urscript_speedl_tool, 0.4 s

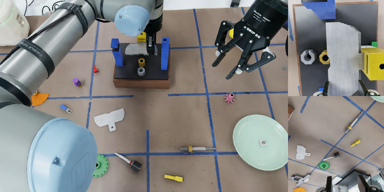R 171 451 279, -42 84 -35, 61 -2 -79, 43. L -5 657 510, -1 100 0, 6 0 100, 48. Camera 802, -5 91 42, 100 5 0

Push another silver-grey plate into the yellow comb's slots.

speedl(in_tool([0.000, 0.000, 0.000, 0.00, 0.00, 0.00]), a=5) # right
rq_move(131) # right
speedl(in_tool([0.000, 0.009, 0.000, 0.00, 0.00, 0.00]), a=5) # left
rq_move(148) # left
